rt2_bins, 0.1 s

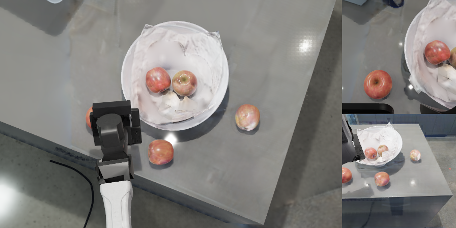R 350 191 150, 64 34 -69, 44 -90 -3, 73. Camera 169 -31 1301, 23 8 -97, 35 -94 0

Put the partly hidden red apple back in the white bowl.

0 124 130 124 129 129 130 0
